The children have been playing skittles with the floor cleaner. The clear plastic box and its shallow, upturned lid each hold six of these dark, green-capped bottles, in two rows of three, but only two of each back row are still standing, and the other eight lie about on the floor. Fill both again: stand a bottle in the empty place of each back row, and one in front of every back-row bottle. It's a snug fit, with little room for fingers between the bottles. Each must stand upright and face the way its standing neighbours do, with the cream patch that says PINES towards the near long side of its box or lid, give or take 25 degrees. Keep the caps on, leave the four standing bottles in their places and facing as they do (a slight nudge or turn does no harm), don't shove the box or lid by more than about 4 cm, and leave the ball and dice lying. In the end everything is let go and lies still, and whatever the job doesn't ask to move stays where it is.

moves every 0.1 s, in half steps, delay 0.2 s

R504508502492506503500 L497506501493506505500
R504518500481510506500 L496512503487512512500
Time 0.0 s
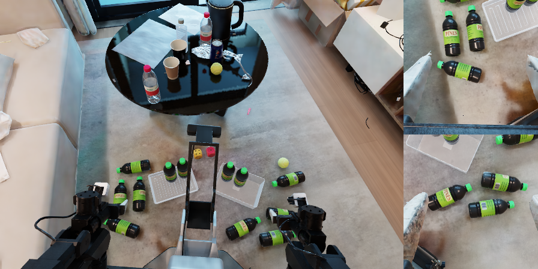C559 R583723303501577564600498501100 L420721313501578562600502496100

R513538505458524508500 L495532506470528523500
R520554510443536511500 L490546506456540534500
R534586513428548504487 L487566507444550534490
R539608515425552498487 L479578510440554534490
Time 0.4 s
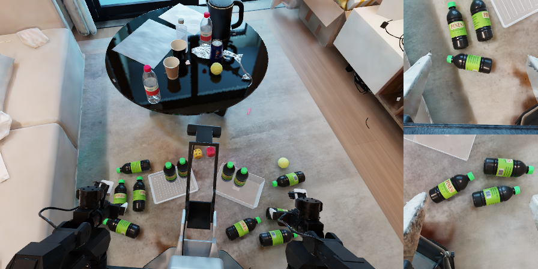C559 R584728304503587549599503488100 L419726312499586551597513479100

R538628517435552496476 L478600504436558528480
R556638517442558486482 L469612504436558528485
R575640511455562482475 L461626498440558521475
R583636509470562480484 L456636498444556512481
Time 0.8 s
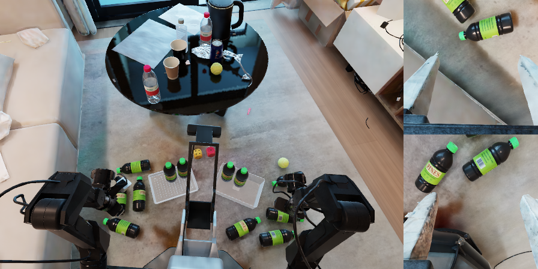C559 R592747309514599507588491454076 L415741314490598515574518436080

R588626504483560485485 L441638492456546507481
R588616504492558489492 L437634492465540502489
R592612504502558492500 L430630491477536497494
R594610505510556494500 L430630496486536488500
